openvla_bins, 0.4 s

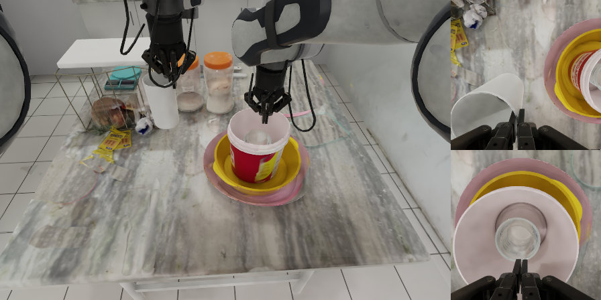R 116 -92 754, 1 70 72, 100 1 -2, 4. L -137 -176 673, -3 70 71, 100 3 1, 5. Camera 717, -1 -70 -72

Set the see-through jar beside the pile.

123 132 132 128 128 128 11 128 128 128 128 128 128 1
